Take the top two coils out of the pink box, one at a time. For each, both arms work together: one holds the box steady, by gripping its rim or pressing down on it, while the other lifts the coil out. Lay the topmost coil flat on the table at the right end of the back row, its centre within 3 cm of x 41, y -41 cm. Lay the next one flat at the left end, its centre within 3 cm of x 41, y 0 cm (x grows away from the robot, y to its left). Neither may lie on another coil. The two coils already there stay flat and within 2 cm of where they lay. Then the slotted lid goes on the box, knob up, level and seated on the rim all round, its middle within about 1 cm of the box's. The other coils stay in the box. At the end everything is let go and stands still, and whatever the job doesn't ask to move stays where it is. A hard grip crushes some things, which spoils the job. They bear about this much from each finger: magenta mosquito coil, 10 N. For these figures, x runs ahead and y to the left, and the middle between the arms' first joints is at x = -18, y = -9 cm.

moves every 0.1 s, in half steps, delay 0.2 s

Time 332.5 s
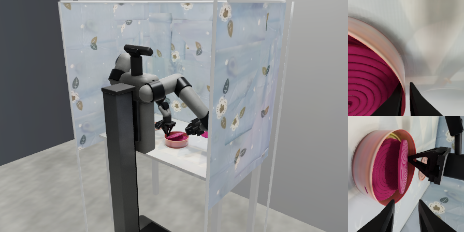C520 R519688687433548557463413531028e543634587 L489709713500600499424501565009e418607722

L500504497
L502502496
L502502496
hold
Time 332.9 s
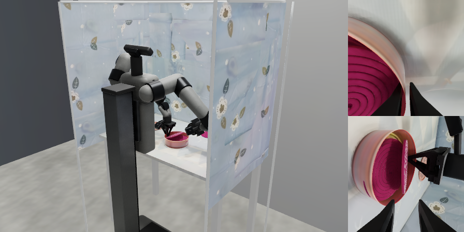C520 R519688687433548557463413531028e543634587 L489709713500600499424501565009e418607722

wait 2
R488510510
R477520519498502501500
R459534532498502504500
R454544539495504504500
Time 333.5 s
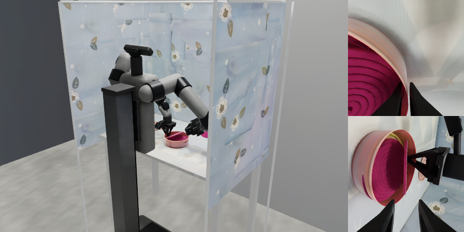C520 R517689689433548557463412531028e542636589 L490709712501600499424501565009e419607722

R457538539
R461526535
R473520527
R478518521
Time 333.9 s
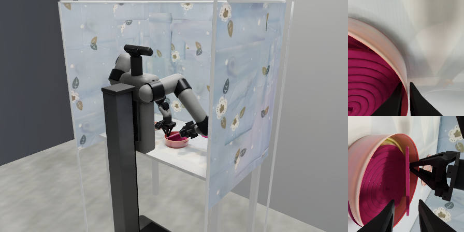C520 R510695694433548557465412533028e539642592 L490709712500600499424501565009e419607722

R488512510
R495508507
R500504503
R500504503
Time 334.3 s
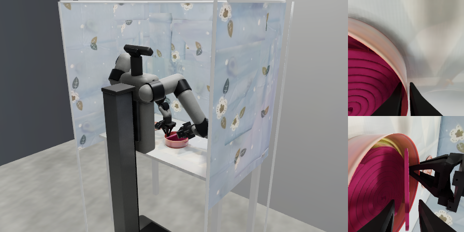C520 R507697697433547557466412533028e537645595 L490709712500600499424501565009e419607722

R498504501
R498504501
hold
hold
hold
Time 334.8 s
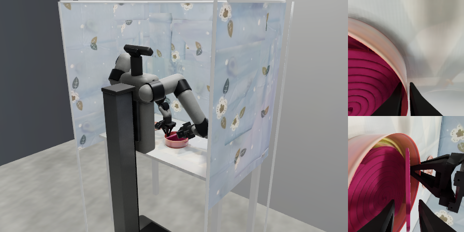C520 R507698698433548557465412533028e537645595 L490709712500600499424501565009e419607722

hold
hold
R500500500500500500478 L498500501500500500491
R500498500500500500478 L498500501500500500491
R500500500500500500489
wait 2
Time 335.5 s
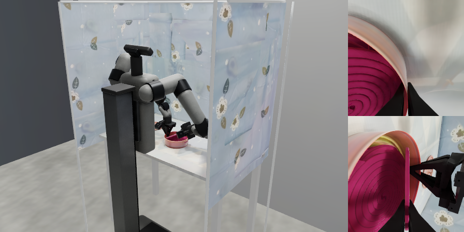C520 R507698698433548557465412533004e537645595 L489709712500600499424501565004e419607722

hold
R507494496
R514488491
R524472482
R534462472
R542454472
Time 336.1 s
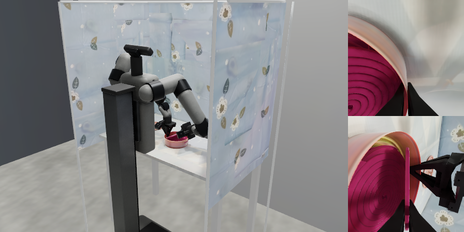C520 R507697697433548557466412534004e538644594 L489709712500600499424501565004e419607722

R542454472
R529460478
R523470484
R512480493
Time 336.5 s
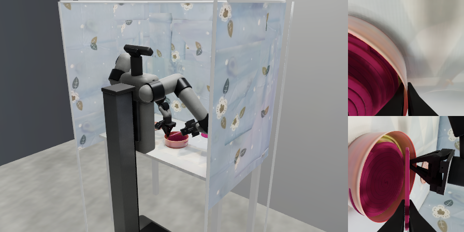C520 R513691691434549557465413534004e541638590 L489709712500600499424501565004e419607722

R506486498
R503488503
R501488502
R504488502
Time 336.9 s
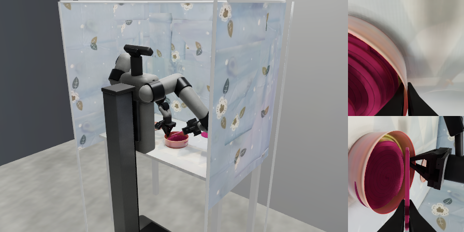C520 R515689690434549557465413535004e542635588 L489709712500600499424501565004e419607722

R504488502
R504492502
R500496500
hold
hold
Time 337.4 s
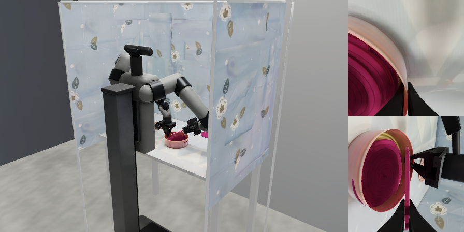C520 R516688690434549557465413534004e543635588 L489709712500600499424501565004e419607722

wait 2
R506500513500502500500 L500500500500500500527
R510500528500506500500 L500500500500500500527
R517500548502512499500 L502482499500500500521
R516498560502514499500 L500464500
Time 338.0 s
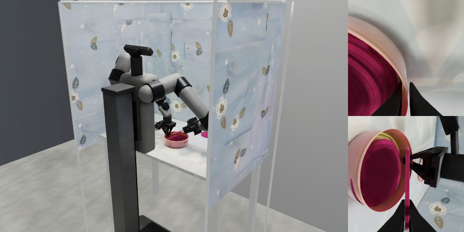C520 R516687691434548557466412534004e543635589 L489709712500600499424501565017e418607722

R523498577502518499500 L497444505500498500500
R528498589502520499500 L498434510501496502500
R527496597502522499500 L480442551503480500500
R525496599500522500500 L464452585502464499500
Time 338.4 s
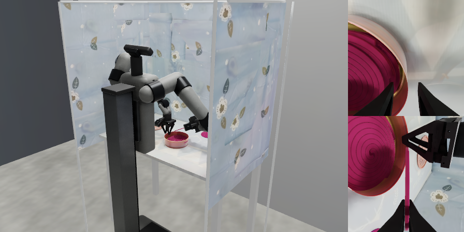C520 R521687703441548565469412536004e542638595 L489703712500600498423501564029e416603722

R524496600501522502500 L450462618503450500500
R524496600503522500500 L449468629503446500500
R525496599502522499500 L451482625502446499500
R528496599500522497500 L452492621503446497500
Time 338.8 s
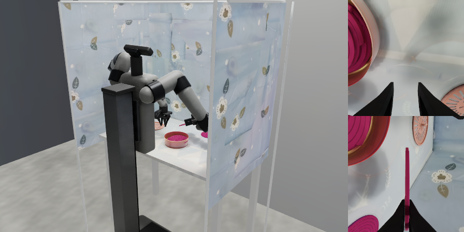C520 R527687721452547574475412540004e540643607 L481695727499600498410500544029e409596721

R531498599502522499500 L453502615503446497500
R528500599502522499500 L451512609499446498500
R515522584502518499500 L452516605499448498500
R506538573502512499500 L455514603502450499500
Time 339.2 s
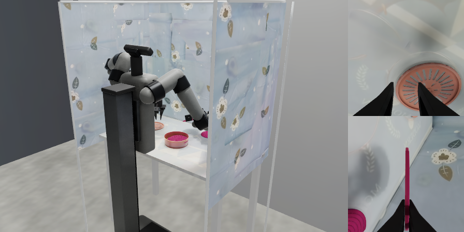C520 R534687740464547580481412543004e536646620 L472694751499600500400499509029e405594720

R497552547500506500500 L466512584499458498500
R489552527 L474512566499466498500
R489540517 L486508543499476498500
R491534511 L492506528499484498500
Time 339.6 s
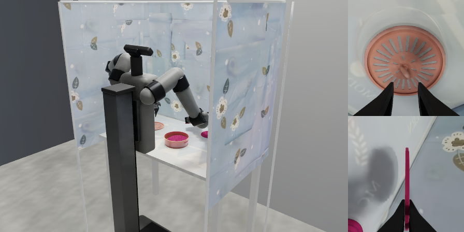C520 R536697751471548583484412545004e531646633 L462696771500600500403500476029e406597721

R494524508 L500502513499492498500
R494518508 L504500505
R494508508 L507498499
R494502505 L506498500
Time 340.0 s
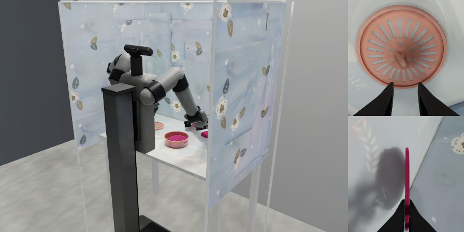C520 R536704752471548583484412545004e528644640 L460697776500600500406500467029e407599722

R496502501 L506498500
R497502500 L506496500
R496502501 L504498502
R496504501
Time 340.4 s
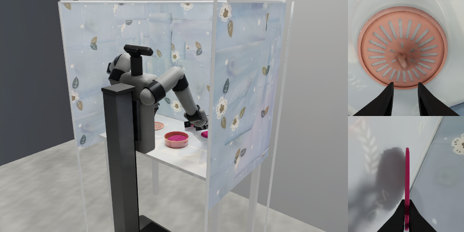C520 R535704752471547583484412544004e527644641 L460697776501600500406501467029e407600722

R497504500
hold
hold
hold
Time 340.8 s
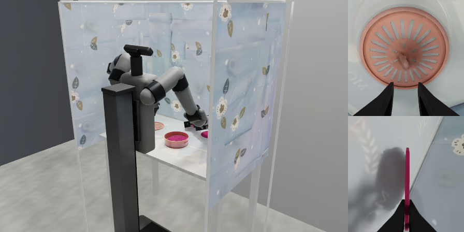C520 R535704753471547583484412544004e527644642 L460697776501600500406501467029e407600722

R498502501493500498540 L500504500500496500500
R498504501488500495540 L500508500500492500500
R498502504481500493540 L502510499500490500500
R503508503475500489532 L503510495498492501500
R507510505474502488520 L503512495498490501500
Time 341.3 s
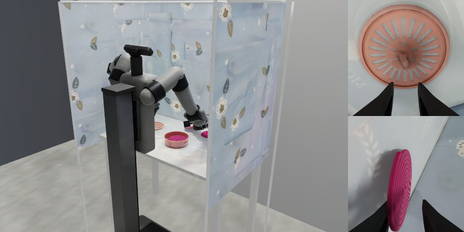C520 R534705753471553580482415550043e527643642 L460698777501600500407501463029e407600722

R503510510475502489508 L503512495500490500500
R497510513479500491500 L503516495500486500500
R493506516484500493500 L504520492500484500500
R501502502491500495500 L502522490498482501500
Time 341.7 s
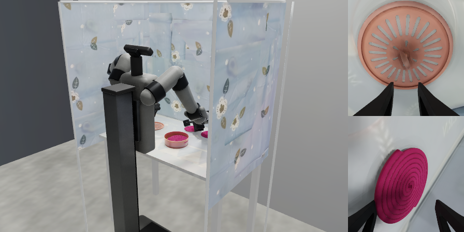C520 R535708753476569569477427564069e528641643 L460699778501600501411501454029e408601722

R510498487 L504524489497484500500
R517498473 L505522491499484498500
R519506461 L505522493500484500500
R517490457 L505520493500488500500
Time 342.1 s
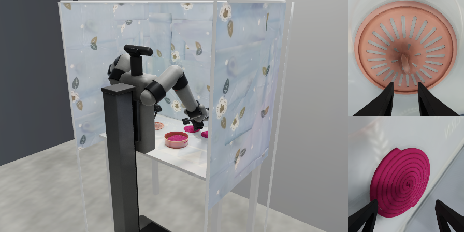C520 R534707754477572565474431567069e528640644 L460703778500600500418500443029e408603722

R516466463 L509520492500490497500
R524446454500504500500 L505520493500490497500
R534442441500508500500 L502520496500490500500
R555466413498512501500 L505518496500492500500
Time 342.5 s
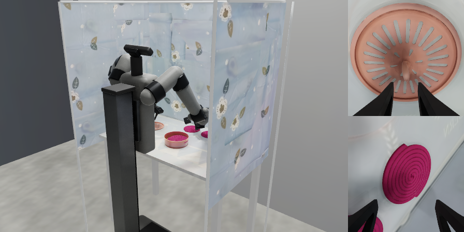C520 R537701747477572565474431567069e533642633 L460706777500600500424500435029e409605722

R567488397498516501500 L509516495
R577498389498520501500 L502514499
R582494389501522502500 L501512502502498499500
R576490395503520500500 L503512503
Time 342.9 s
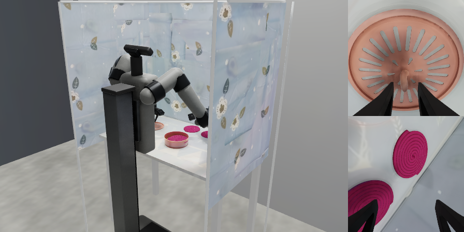C520 R546692733481571568480429568069e540641615 L461709776499600499427499432029e410607722

R573490394503520500500 L504510505
R566492401501518502500 L505510503
R564492408501518502500 L505510503
R551494426501514502500 L505508503
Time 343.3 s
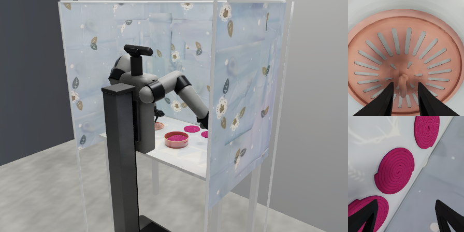C520 R561688713491569572489427568069e544636596 L461712775500600498428499431029e411608722

R538496439501512502500 L504508505
R525498458501508502500 L504508505
R520498468501506502500 L503508503
R510498484 L504504502
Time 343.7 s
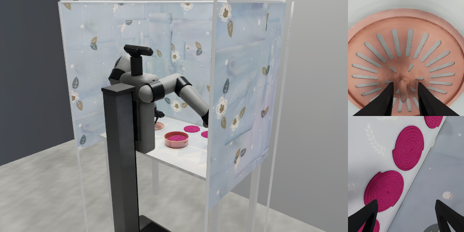C520 R570686700497567574495426567069e545629585 L461714776500600499428499430029e412610722

R502500493 L504500502
L505498503
L505498503
L503498503
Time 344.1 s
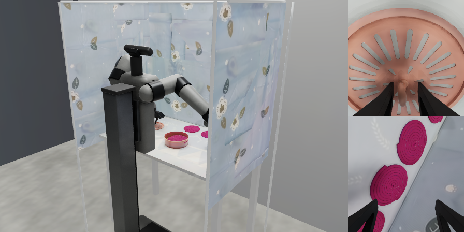C520 R573686697498567574496426567069e545627583 L461715776500600499428499430029e412610722

L504498502
hold
hold
hold
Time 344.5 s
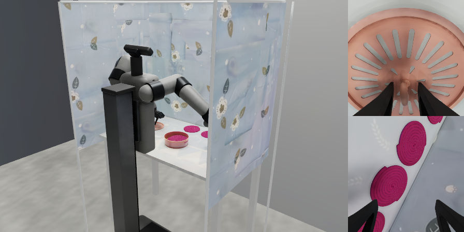C520 R572686697497567574497426567069e545627583 L461714776500600499428500431029e412610722

L500500500500500500471
L500500500500500500471
L500500500500500500484
L500500500500500500494
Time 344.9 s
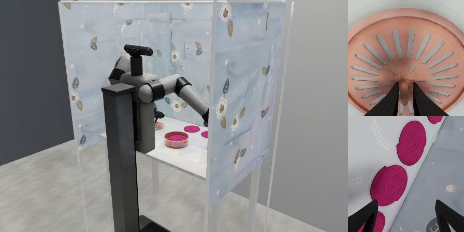C520 R572686697498567574497426567069e545627583 L461714776500600499428500431007e412610722

L500500500500500500494
L500500500500500500494
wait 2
L500490500
L500478500
L496454498
L494430502
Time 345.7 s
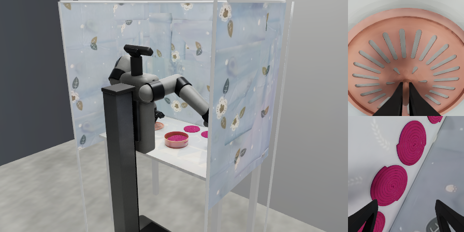C520 R572686697498567574497426567069e545627583 L462714776501600499427500431007e411609722

L492414496
L497410484
L519434445
L534458416
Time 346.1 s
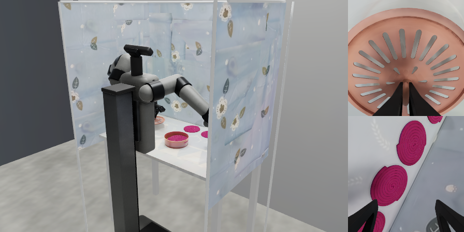C520 R572686697498567574497426567069e545627583 L464701775502600500427501432007e408602722

L548486389
L554498384
L556504386
L566500385
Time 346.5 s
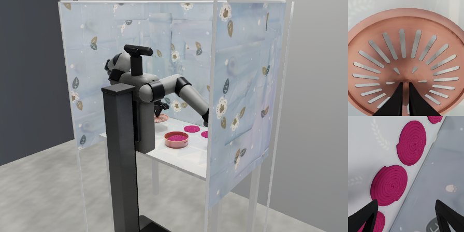C520 R572686697498567574497426567069e545627583 L471693758500600500428500431007e405595721

L567500381
L562504378
L562504378
L562504378
